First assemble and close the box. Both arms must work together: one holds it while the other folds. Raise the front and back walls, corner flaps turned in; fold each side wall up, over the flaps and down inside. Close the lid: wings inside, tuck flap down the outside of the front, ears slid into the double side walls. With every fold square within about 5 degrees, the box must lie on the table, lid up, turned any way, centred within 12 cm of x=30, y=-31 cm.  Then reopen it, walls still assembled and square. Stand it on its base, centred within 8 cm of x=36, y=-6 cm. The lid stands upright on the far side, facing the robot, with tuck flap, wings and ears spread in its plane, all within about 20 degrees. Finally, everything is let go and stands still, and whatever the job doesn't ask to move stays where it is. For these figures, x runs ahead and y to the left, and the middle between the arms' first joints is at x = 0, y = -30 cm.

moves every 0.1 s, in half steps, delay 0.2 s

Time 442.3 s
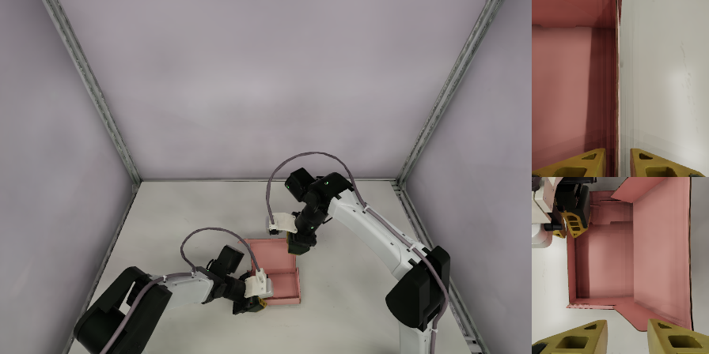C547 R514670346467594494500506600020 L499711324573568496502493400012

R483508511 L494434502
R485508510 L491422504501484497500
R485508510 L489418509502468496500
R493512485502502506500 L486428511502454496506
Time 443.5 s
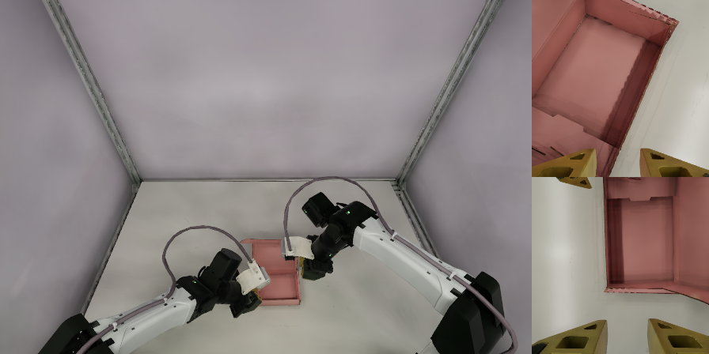C547 R523677330462592495500506600020 L493700325559577525547492412023

R463538483498502527500 L494470539509432492500
R462538489498502527500 L495470541511432491505
R460538493498500527500 L496470543512432490500
R457534496498500527500 L499470543512432490505
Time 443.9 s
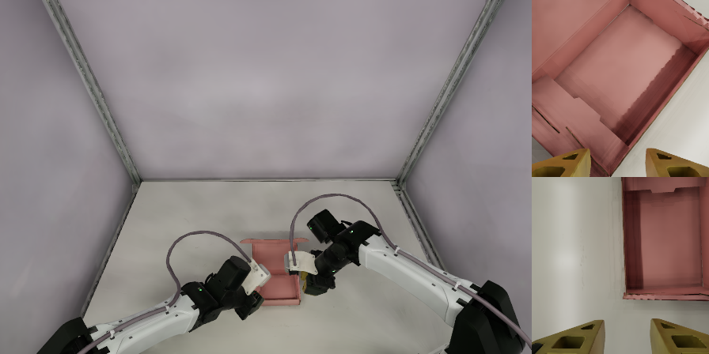C547 R524686325457590493500508600023 L491700326546580539569495428029

R458528498498500527500 L501472542511434491500
R461514502499502524500 L503468538511446488500
R462510503500502522500 L498470534510450489500
R464508504499500520500 L498474530508454490500
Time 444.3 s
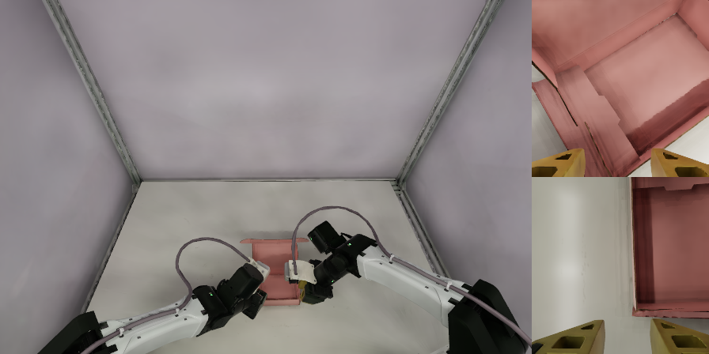C547 R523694323452587492500509600023 L491701329532580551586499449034

R468510502497500521500 L500476526508456490500
R471508499495500518500 L502476522508464490500
R470510498495500518500 L499476520508462490507
R471510499495500518500 L500478519507458493507
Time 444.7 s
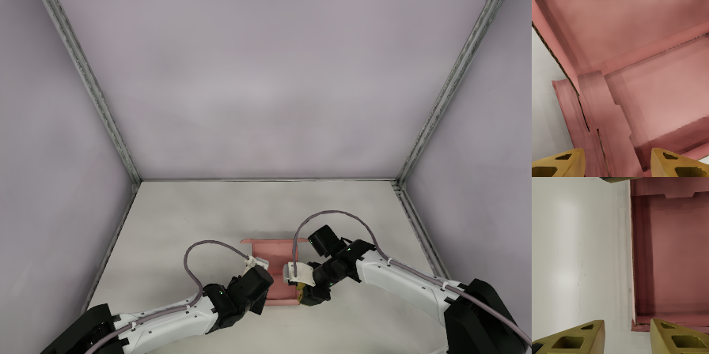C547 R521696323447585493499508600023 L490701331521580557594500465034

R473514498493500519500 L502478518507458493500
R474512500493500519500 L499480517507450493500
R475510502491502520500 L494480516507442496500
R478508502492502517500 L493480514508454495500
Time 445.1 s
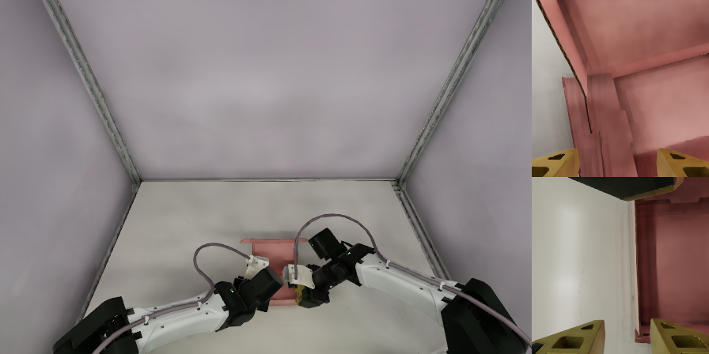C547 R520698322444582492498508600023 L491701332511580559598502480040

R479506501493502514500 L490480511508468495500
R479504501491500513500 L484482508508480495500
R482504502492500510500 L491482508507486493500
R482504502491502508500 L497480509507488493500
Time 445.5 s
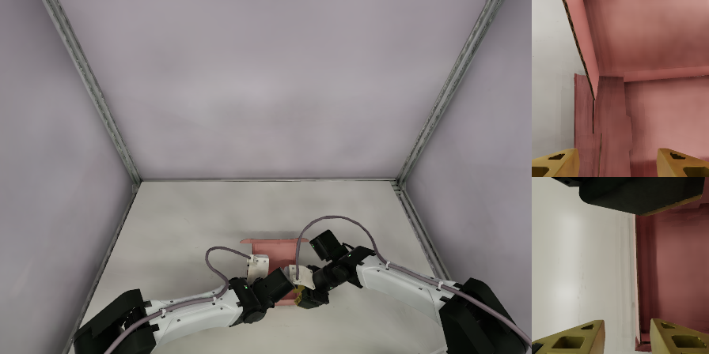C547 R519698322441580492498508600023 L491700333500579561600503497040

R484506501493502507500 L499480510507490493500
R482504502493502507500 L499480510507492493500
R482504502493500507500 L502480511507492493500
R484506501493500507500 L502478511509492492500
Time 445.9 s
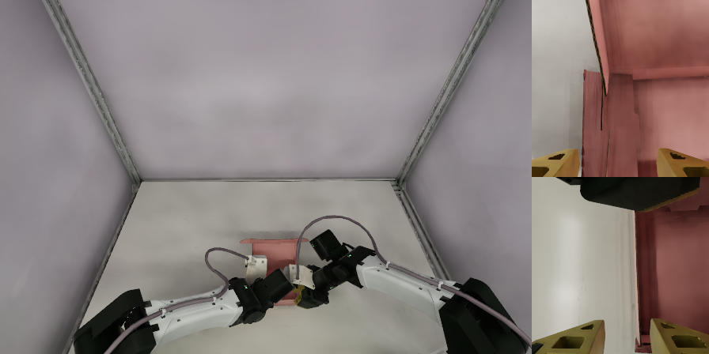C547 R519698322440580492498509600023 L490701333498580560600503499040

R484506501493500507500 L502478511509492492500
R484504501493500507500 L503478512509494492500
R484506501493500507500 L503478512509494492500
R484506501493500507500 L502480511507494493500
R484504501493500507500 L503480512507494493500
R484506501493500507500 L503478512507494493500
R484504501493500507500 L503478512507494493500
R484504501493500507500 L503478512507494493500
R484504501493500507500 L503480512509494492500
R484506501493500507500 L503480512509494492500
R484506501493500507500 L502480511507494493500
R485504503493500507500 L504480509507494493500
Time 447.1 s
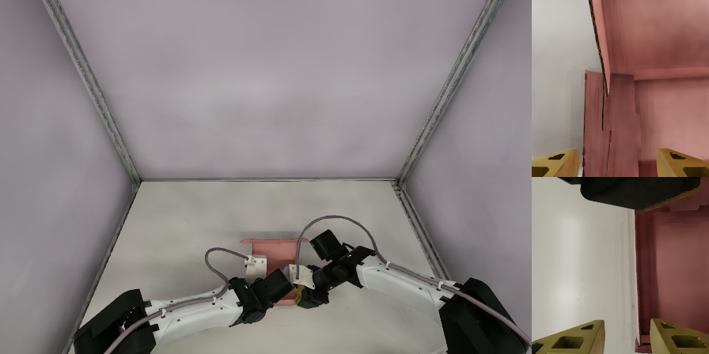C547 R519698322440580492498509600023 L490701333498580561600503499040

R485504503494502506500 L504480509507494493500
R486504504494502506500 L504480509507494493500
R488504503494502506500 L504482509507494493500
R488504503494500506500 L504482509507494493500
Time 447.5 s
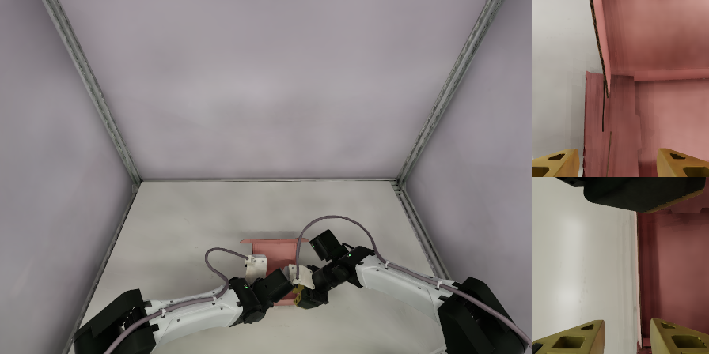C547 R519698322439579491498510600023 L490700333497579561600503500040

R488504503494500506500 L503484508506496494500
R489506502494500506500 L503484508506496494500
R489506502496502505500 L504484507506498494500
R477522508 L491500508506496494500
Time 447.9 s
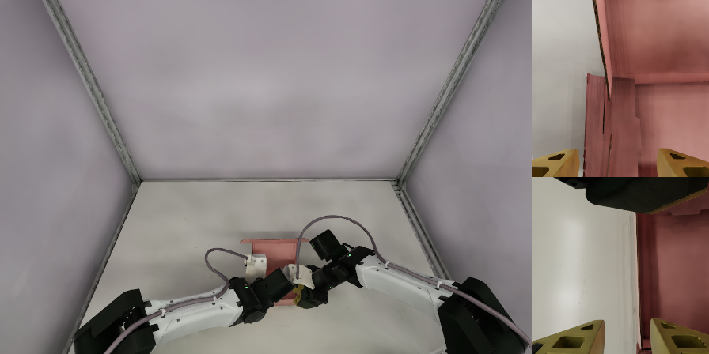C547 R518698322439579491498510600023 L489700333497579561600503501040

R470534512498500504500 L483512511506496494500
R465544513 L476522511506496494500
R470536509 L480518510506496494500
R472530504 L490510511506498494500
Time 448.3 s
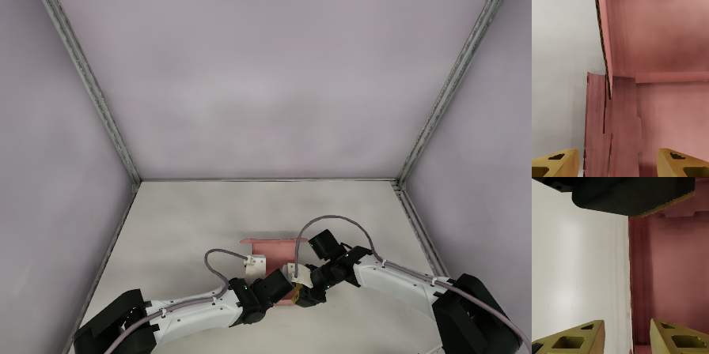C547 R517700324438578492499510600023 L489701333497579561600503501040

R474528500 L500504512506500491500
R478532495 L499508510506500494500
R482532495 L495510508504500495500
R482530495 L497510507
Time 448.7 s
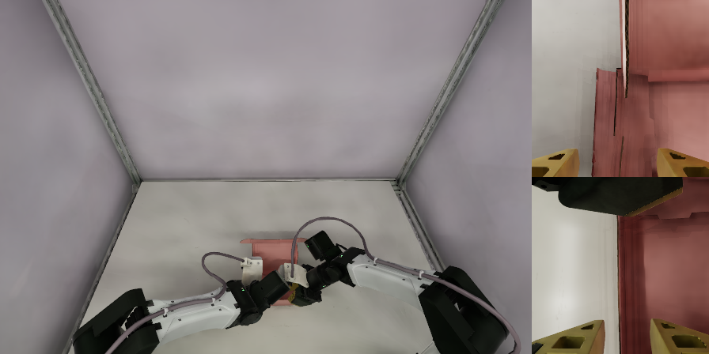C547 R515703325438578492499509600023 L487704333497578562600502503040

R483530496 L497514507
R484528494 L496516505
R486528493 L494516506
R487526494 L493516504
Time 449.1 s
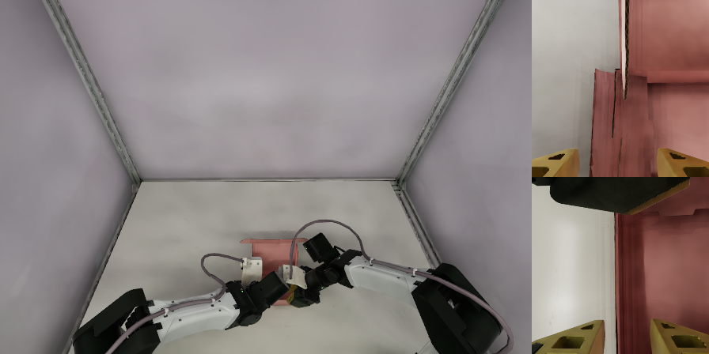C547 R514706325437578492499509600023 L487704334498578563600501503040

R487522494 L494514506
R488522493 L496512505
R488520493 L495512503
R490518492 L495510503
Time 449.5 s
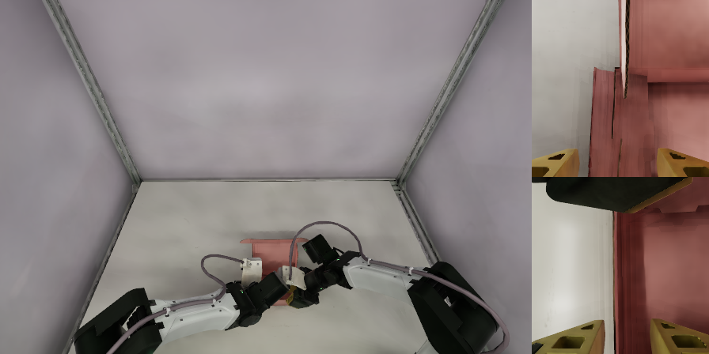C547 R514707326437578492499509600023 L487705334498578563600501503040

R489518490 L493510504
R490518492 L493510504
R490518492 L493510504
R490518492 L493510504
R490518492 L493510504
R489518490 L497508502
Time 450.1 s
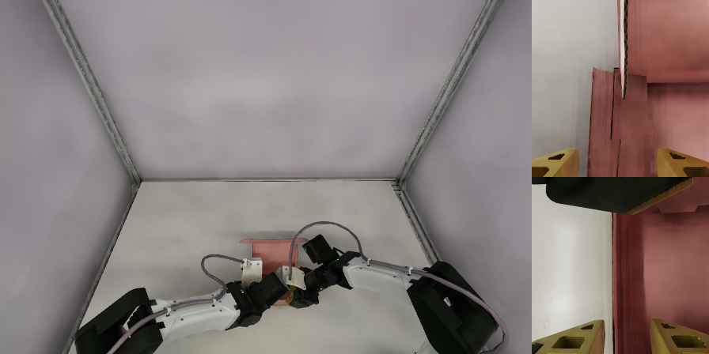C547 R514708326437577493499509600023 L487705334498578563600500503040

R492514491
R494508494
R496502500
R496502500
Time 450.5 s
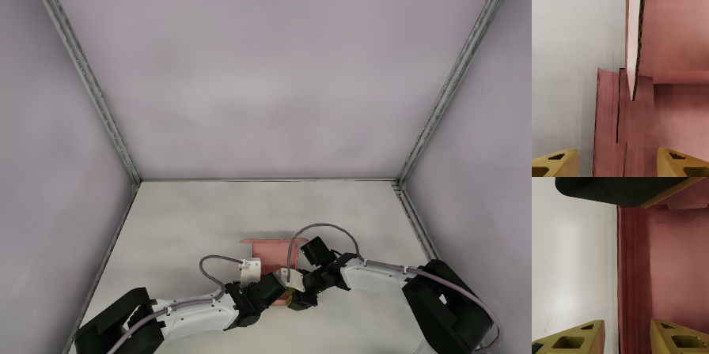C547 R513709325438578491499510599023 L487706334498577563600500503040

R496504498
R496504498
R496504498
R496504498
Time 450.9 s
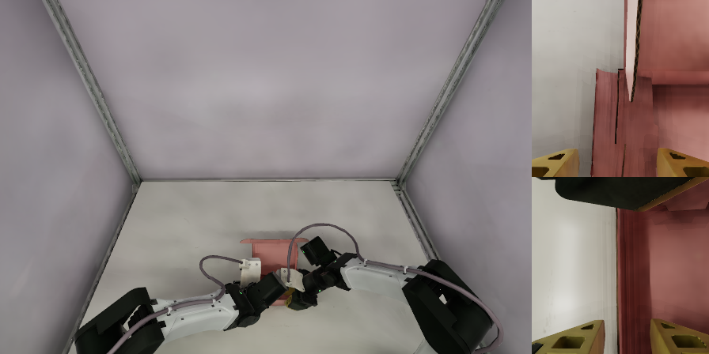C547 R513709325437578491499510599023 L487706334498577563600500503040

R496504498
R498504497
R498502497
R498502497
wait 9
R499500498503498501496
R500500496507498500500
R498500494510498501494
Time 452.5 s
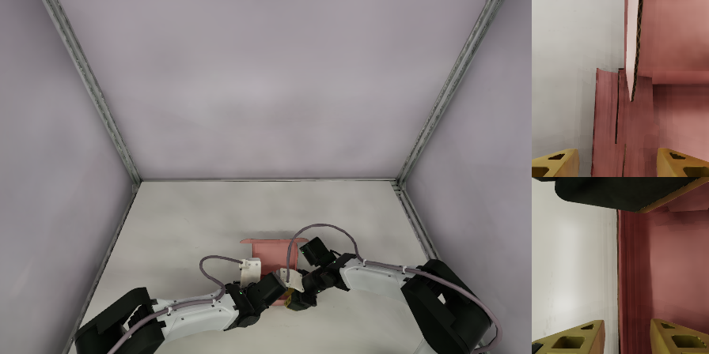C547 R513710325437578491499510599023 L487706334498577563600500503040

R501498494512498500500
R505496497509500499500
R508492502508502497500
R511492502505502497484
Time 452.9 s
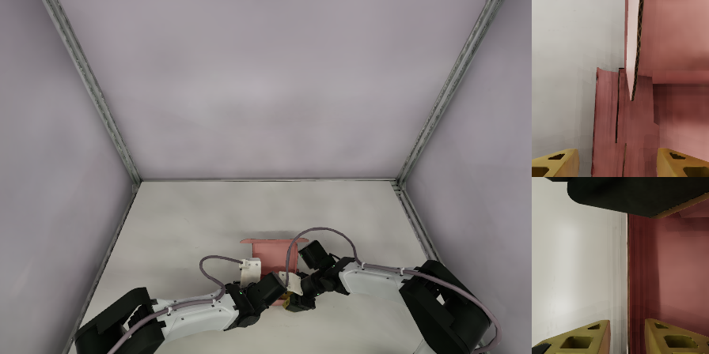C547 R511711323436577492497508600017 L487706334498577563600500503040

R511492502504502495484
R508492502505502497500
R509490503505502497500
R509490503505502497500
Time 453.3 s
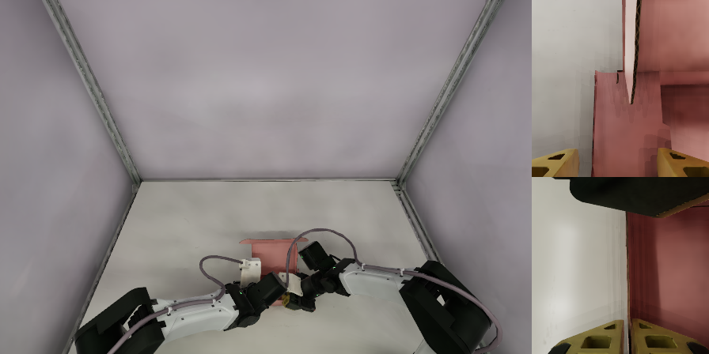C547 R511711323436576492497507600001 L487706334498577563600500503040

R509490503505502497500
R509490503505502497500
R509490503505502497500
R508492502505502497500
R507492503
R504494502
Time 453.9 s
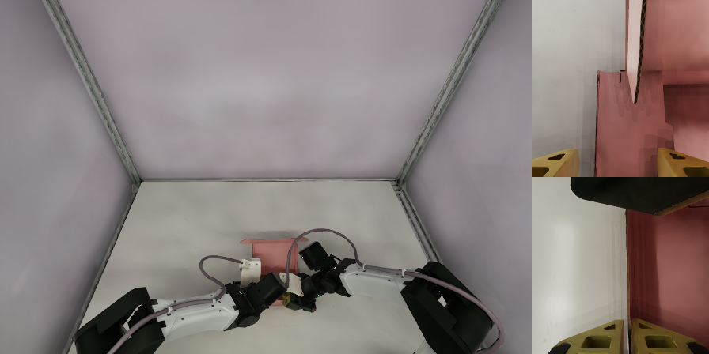C547 R512711323437577493497506600001 L487706334498577563600500503040

R501494502
R500494500
R501494502
R500494500
R500494500
R500494500
R500494500
R500494500
R498496501
R498496501
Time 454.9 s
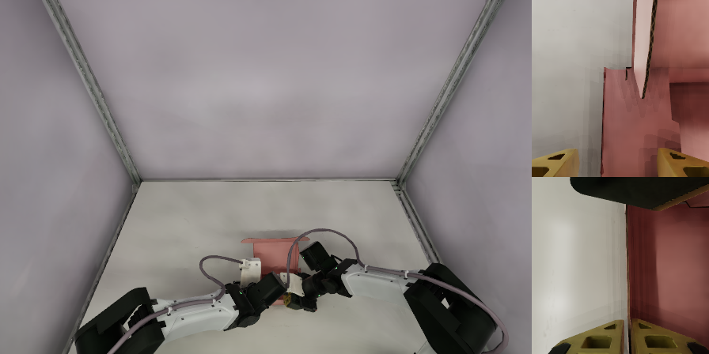C547 R513710323437578495498505600001 L487706334498577563600500503040

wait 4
L502500503
L505498504
L507504503
L508506505
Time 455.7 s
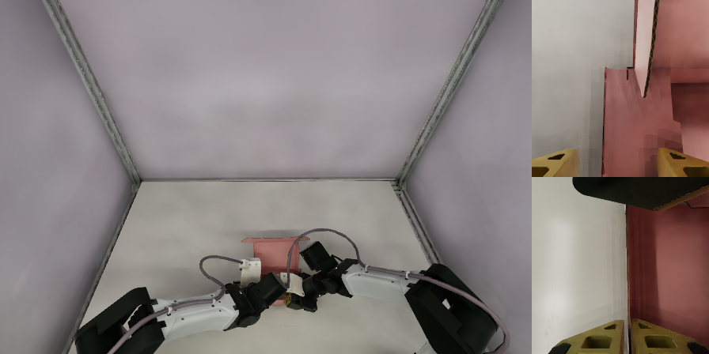C547 R513710323438578495498505600001 L487707334498577563600500503040

L508506505
L509506506
L508504505502498496495
L508506505502498496495
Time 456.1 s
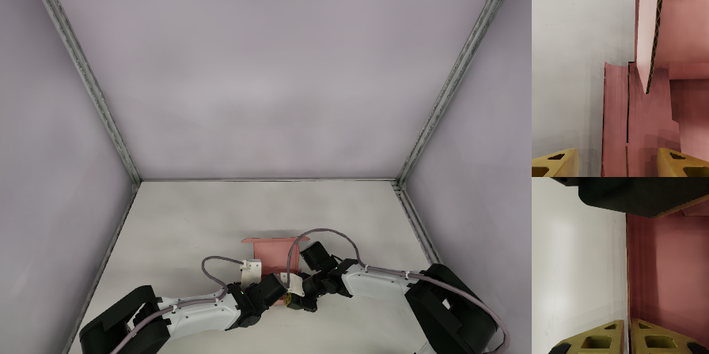C547 R513710323438578494498505600001 L487708334497578563600501503040

L505506504
L504506502
L504504502
L504502502
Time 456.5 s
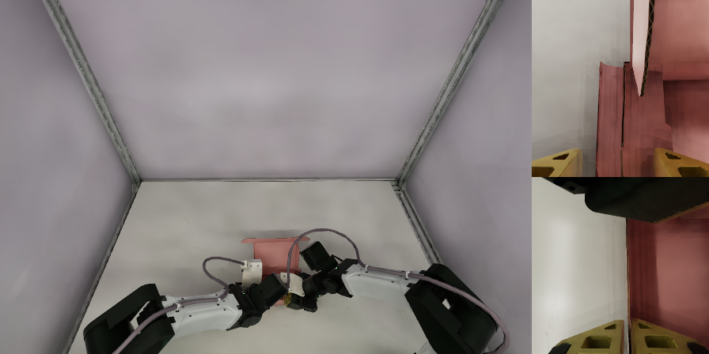C547 R513710323438578494498505600001 L487709335497578563600501503036

L502502503
hold
hold
hold
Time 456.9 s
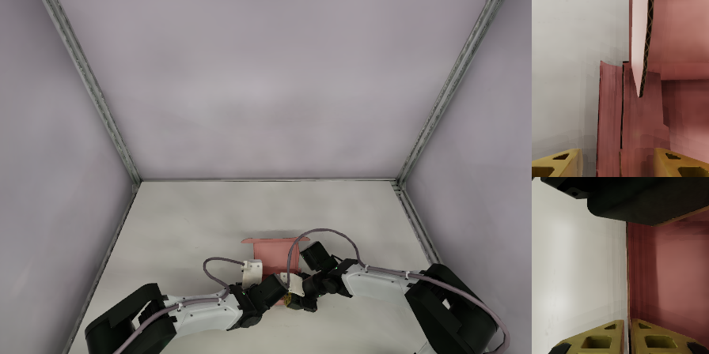C547 R513710323438578494498505600001 L487710335498578563600501503036

hold
L500502500
hold
L497504499500498500495
L496504500500498500495
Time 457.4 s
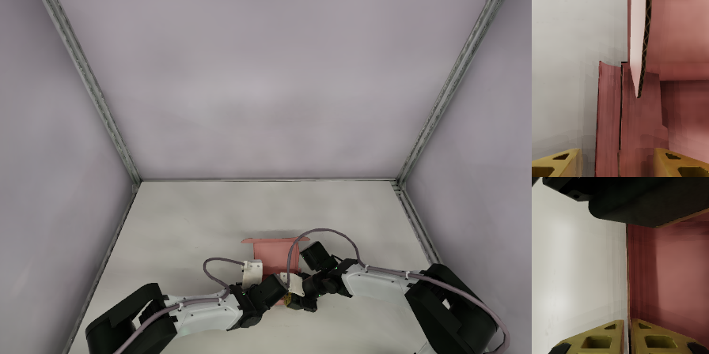C547 R513710323438578494498505600001 L487710335498578563600500503036

L496504500
L496504500
hold
hold
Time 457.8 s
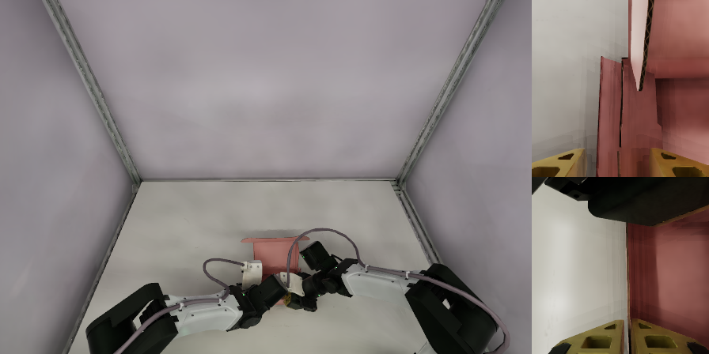C547 R513710323437578495498505600001 L487711335498578563600500503032

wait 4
L502500506500506500500
L505500511500512500500
L506498513500514500500
L510496512500512500500
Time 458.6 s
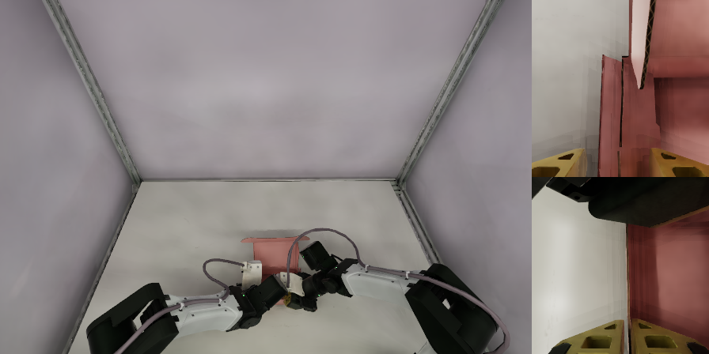C547 R513710323437578495498505600001 L487711335498578563600500502032

L514494507502510499500
L517494504502508499507
L517494504500506500507
L515496505500506500505
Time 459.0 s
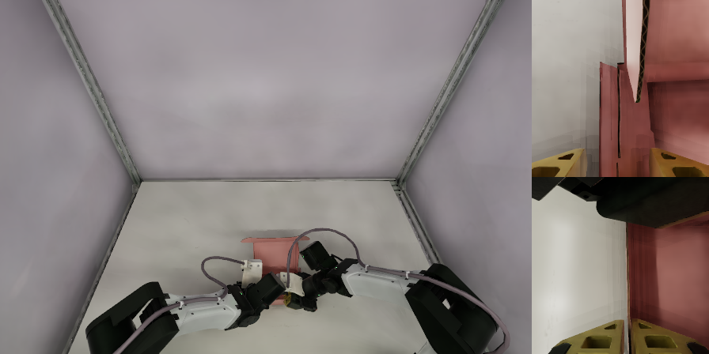C547 R513710323437578495498505600001 L487711336500578563600500499032

L513496506
L515494505
L515496505
L513494506
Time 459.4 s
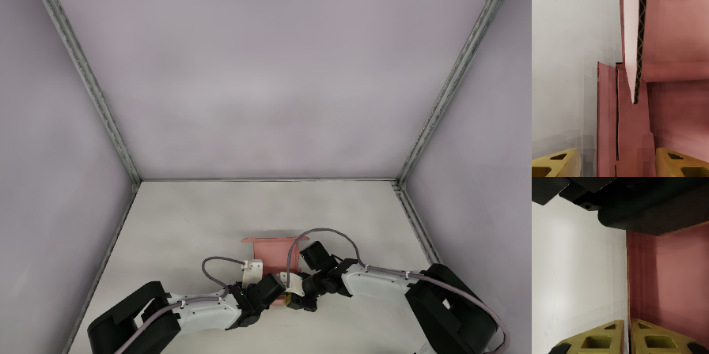C547 R513710323438578495498505600001 L488712336500578563600500499039

L512494504
L512494504
L512494504
L512494504
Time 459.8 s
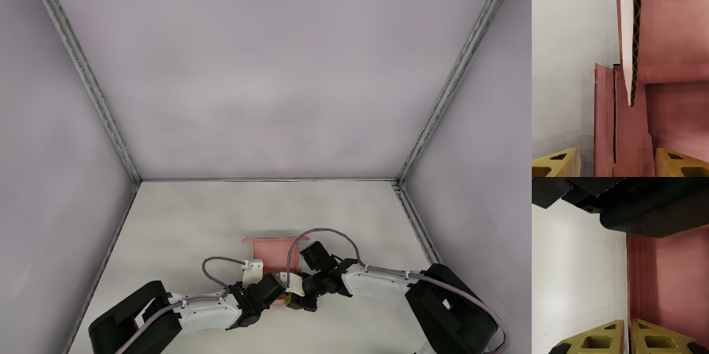C547 R513710323438578495498505600001 L488712336501577563600500499039

L510494505
L511494502
L509494503
L509494503
L509494503
L509494503
L509494503
L509494503
L508494502
L504494502
L501496502
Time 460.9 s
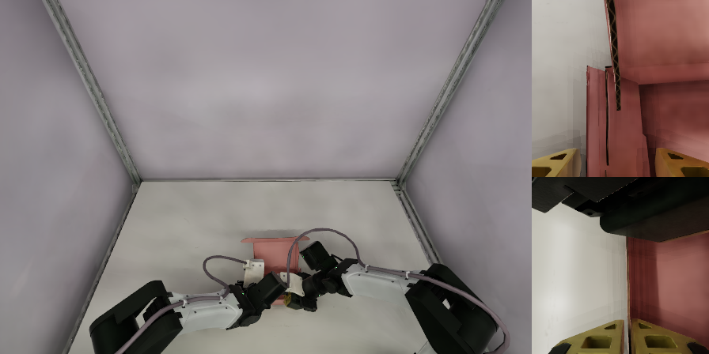C547 R513710323438578495498505600001 L489712337502578563600500497039

L501496502
L501496502
L501496502
L501496502
L501494502
L501496502
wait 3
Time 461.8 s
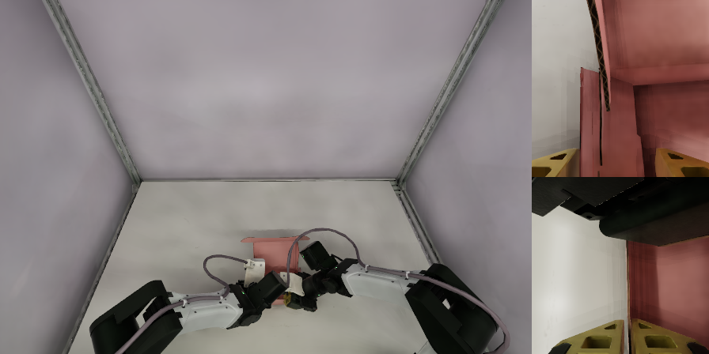C547 R513710323437578495498505600001 L490712337502578563600500497039

L496498500
L490500499
L488500500500498500493
L486502497500500500493
L486502497500498500492
L485502495500496500500
L482502495500494500495
L482502495500492500500
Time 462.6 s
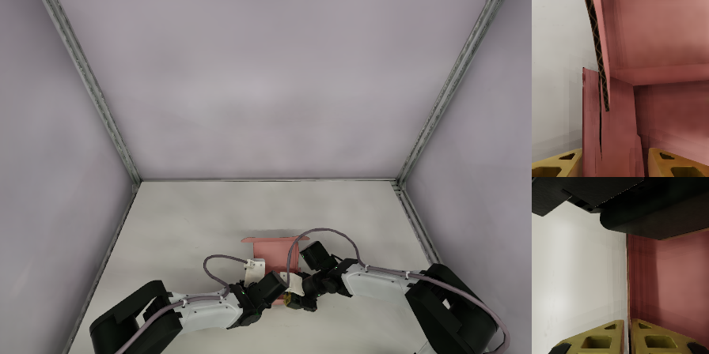C547 R513710323437578495498505600001 L490712337502578563600500496030

L482502495500492500500
L481502496500492500500
L481502496501494502500
L481502496501494502500
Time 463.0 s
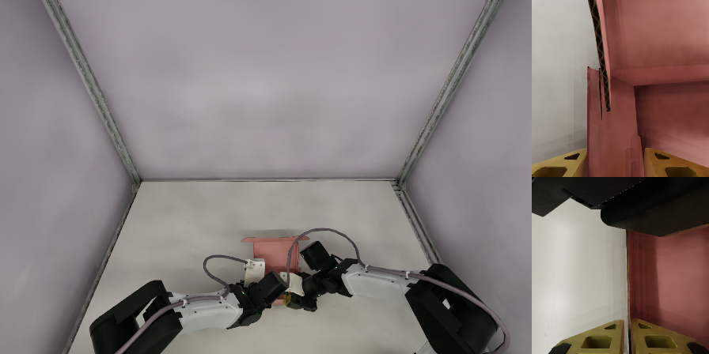C547 R513710323437578495498505600001 L490712337502578563600499497027

L481502496501494502500
L481502496501494502500
L481502496501494502500
L481502496501494502500
L482500495
L486498497
L489498498
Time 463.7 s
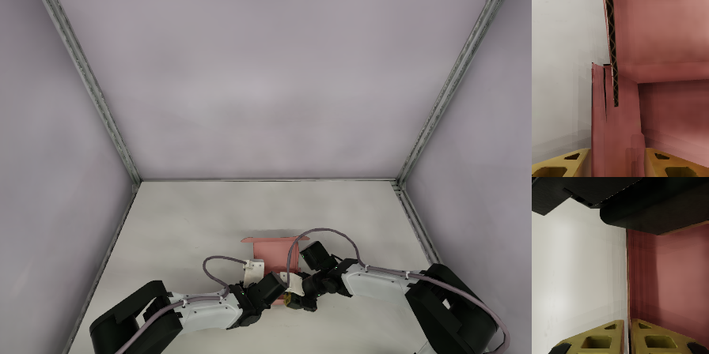C547 R513710323437578495498505600001 L489712337502578563600499498027

L489498498
L491498497
L492498498
L492498498
L492498498
L492498498
L492498498
L493498497
L496498498
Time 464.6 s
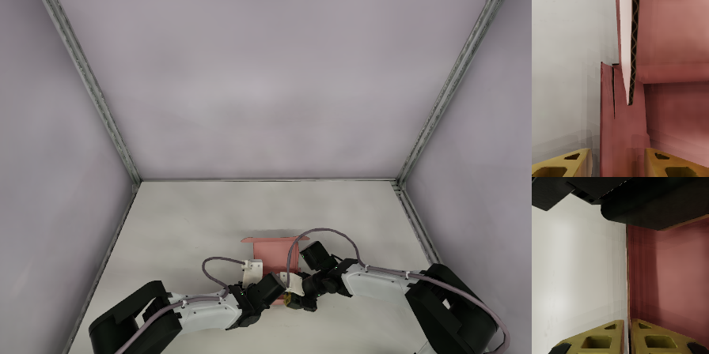C547 R513710323437578495498505600001 L488712336501577563600499500027

hold
hold
L500498500498500501492
L501498502498498501492
L504498502498498501490
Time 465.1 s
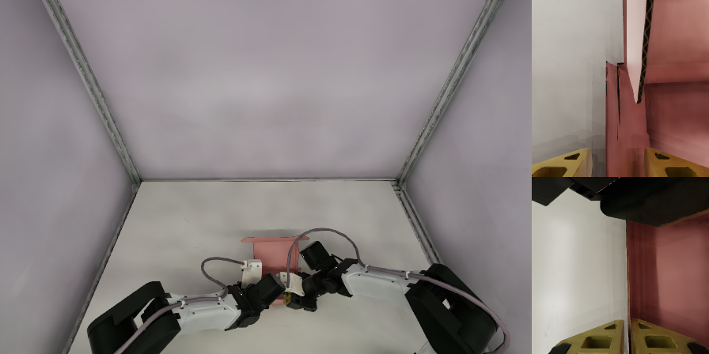C547 R513710323437578495498505600001 L487712336501577563600499500025

L507498503500498500493
L508496505500500500493
L508496505
L508498505
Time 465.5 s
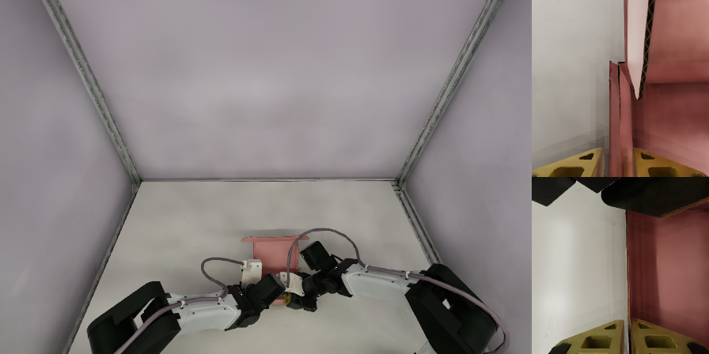C547 R512710323437578495498505600001 L487712336500577563600499500013

L507498503
L507498503
L507498503
L507498503
L507498503
L507498503
L507498503
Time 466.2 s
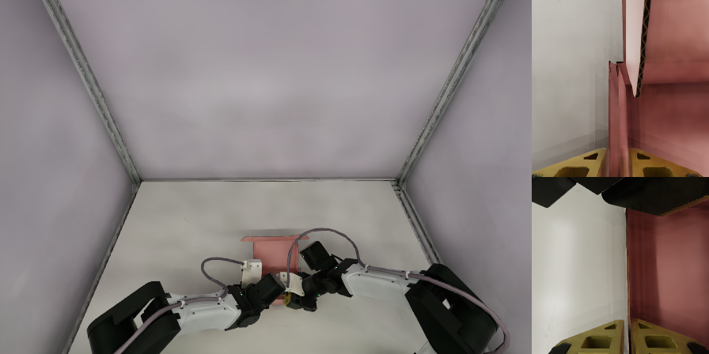C547 R512710323437577495498505600001 L487712336500577563600499500010

L507500503
L505500504
L505500504
L504502502
